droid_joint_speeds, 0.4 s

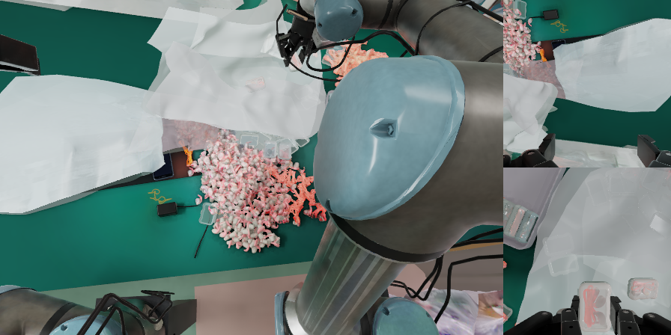R joints 84 -67 93 -118 -84 -19, 635 -151 129, 2 11 -99, -23 97 10, 35. L joints 72 -127 112 -103 -81 -16, 373 313 432, 48 1 -88, -1 100 1, 88. Camera 90 11 771, 36 -5 -93, -5 -100 4

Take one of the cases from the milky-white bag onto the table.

[-0.45, -0.15, 0.14, 0.03, -0.04, -0.23, 1.00, 0.00, 0.00, 0.00, 0.00, 0.00, 0.00, 0.00]
